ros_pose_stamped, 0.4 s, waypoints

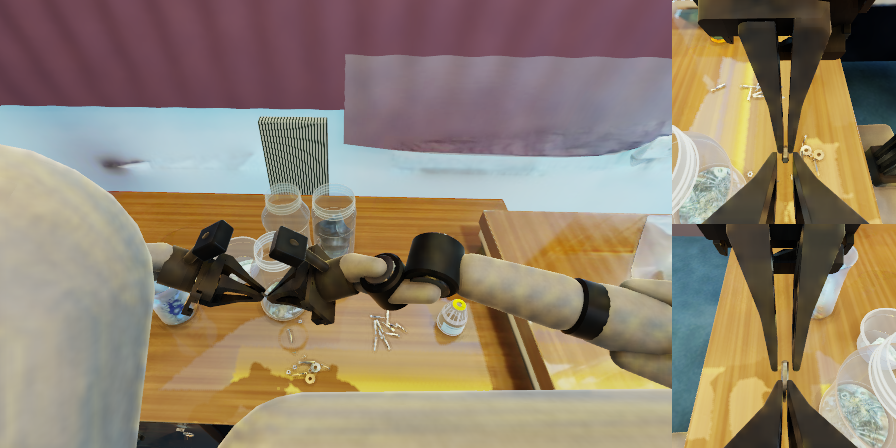R 344 151 182, 5 86 -50, 100 -6 -1, 3. L 346 180 191, -4 -86 -50, -100 5 -1, 9. Base. Camera 64 58 628, 70 0 -71, -1 -100 0
right_pose: {position: {x: 0.3438, y: 0.1512, z: 0.1825}, orientation: {x: -0.632, y: -0.593, z: -0.361, w: 0.343}}
right_gripper: {position: 0.0027}
left_pose: {position: {x: 0.3458, y: 0.1796, z: 0.1910}, orientation: {x: 0.595, y: -0.630, z: 0.345, w: 0.360}}
left_gripper: {position: 0.0094}
base: {forward: 0.0000, left: 0.0000, turn_left: 0.000}

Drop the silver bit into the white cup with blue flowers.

right_pose: {position: {x: 0.3441, y: 0.1509, z: 0.1822}, orientation: {x: -0.633, y: -0.593, z: -0.360, w: 0.343}}
right_gripper: {position: 0.0000}
left_pose: {position: {x: 0.3457, y: 0.1783, z: 0.1905}, orientation: {x: 0.594, y: -0.630, z: 0.345, w: 0.362}}
left_gripper: {position: 0.0000}
base: {forward: 0.0000, left: 0.0002, turn_left: 0.000}
